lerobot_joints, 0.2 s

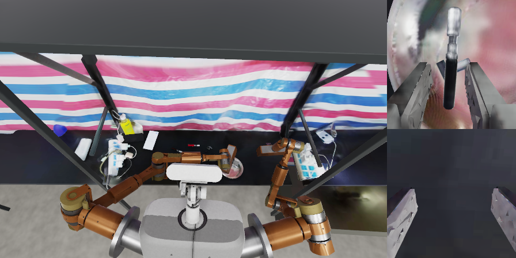R joints 150 -83 -61 -107 -1 124 -19, 481 -423 118, 26 0 -97, 12 -99 3, 44. L joints -8 112 -10 -47 -52 68 24, 437 -215 55, 21 -27 -94, -90 32 -30, 19. Camera -132 -15 1280, 55 4 -83, 6 -100 0
{"right_j1.pos": 150.4, "right_j2.pos": -82.7, "right_j3.pos": -61.0, "right_j4.pos": -106.9, "right_j5.pos": -1.1, "right_j6.pos": 124.0, "right_j7.pos": -19.4, "right_grip.pos": 53, "left_j1.pos": -8.4, "left_j2.pos": 112.2, "left_j3.pos": -10.5, "left_j4.pos": -46.8, "left_j5.pos": -52.5, "left_j6.pos": 67.6, "left_j7.pos": 24.4, "left_grip.pos": 22}

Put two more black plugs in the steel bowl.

{"right_j1.pos": 150.4, "right_j2.pos": -82.7, "right_j3.pos": -61.0, "right_j4.pos": -106.9, "right_j5.pos": -1.1, "right_j6.pos": 124.0, "right_j7.pos": -19.4, "right_grip.pos": 52, "left_j1.pos": -12.4, "left_j2.pos": 111.5, "left_j3.pos": -12.2, "left_j4.pos": -45.3, "left_j5.pos": -60.2, "left_j6.pos": 73.6, "left_j7.pos": 25.1, "left_grip.pos": 52}
